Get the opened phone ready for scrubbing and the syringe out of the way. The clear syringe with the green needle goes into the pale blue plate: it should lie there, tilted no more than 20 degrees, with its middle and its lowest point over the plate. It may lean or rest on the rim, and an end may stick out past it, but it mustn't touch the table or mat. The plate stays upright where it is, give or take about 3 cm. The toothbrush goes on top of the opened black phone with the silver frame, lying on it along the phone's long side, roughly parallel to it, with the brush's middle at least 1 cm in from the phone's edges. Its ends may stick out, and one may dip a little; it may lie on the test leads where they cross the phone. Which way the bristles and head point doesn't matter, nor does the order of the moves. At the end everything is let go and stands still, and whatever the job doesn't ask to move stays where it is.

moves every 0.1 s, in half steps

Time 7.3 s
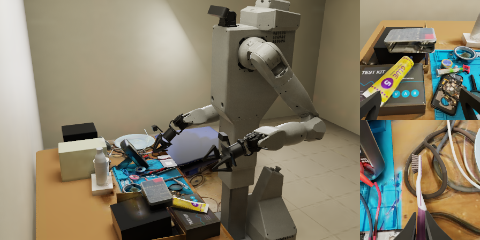C520 R459714708431566470472515595010e576684798 L524673588411532468466499594089e654669676

R544448520499470502491
R547462528501464503491
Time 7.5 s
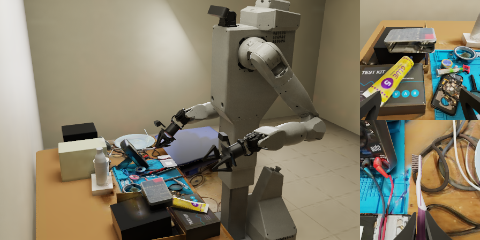C520 R464708710436565460460516590010e575682808 L524673588411532468466499594089e654669676

R548470520502462501491e458468621
R545474512502462501491e443466615
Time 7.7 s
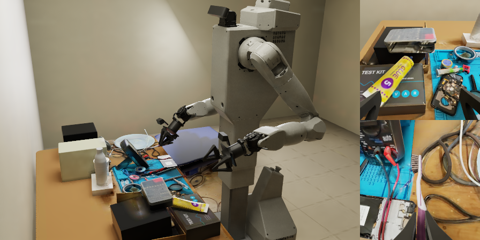C520 R468706712439566455453515587010e574680816 L524673588411532468466499594089e654669676

R537480497501458503491e426466603
R521482495500456504491e413464592
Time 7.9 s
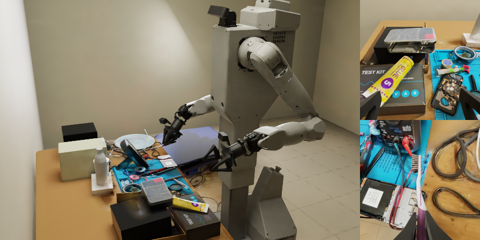C520 R474705711448566445439516577010e566676827 L524673588411532468466499594089e654669676

R508486495500456504491e400462580
R500490494500458504491
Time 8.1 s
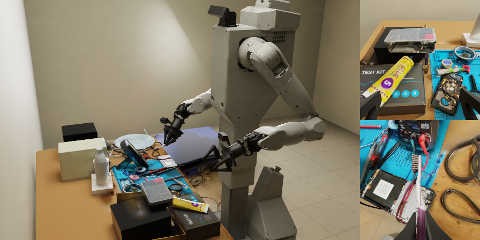C520 R475704710455566440430516570010e560674832 L524673588411532468466499594089e654669676

R496494492501460503491
R493496491503462503491
